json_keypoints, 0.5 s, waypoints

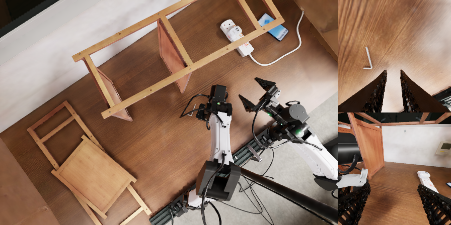R 244 -217 168, 98 16 -9, 16 -99 3, 94. L 254 -28 43, 0 0 -100, -83 -55 0, 30. Camera 293 165 950, 8 -7 -99, -59 -80 1
{"right": {"points": [126.3, -236.3, 179.0, 235.1, -161.2, 167.0, 253.4, -273.4, 169.9]}, "left": {"points": [254.2, -28.2, 163.1, 233.2, -41.8, 43.1, 274.9, -14.2, 43.1]}}

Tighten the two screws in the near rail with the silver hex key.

{"left": {"points": [301.6, -7.6, 157.7, 280.1, -20.5, 37.7, 322.0, 7.0, 37.7]}}
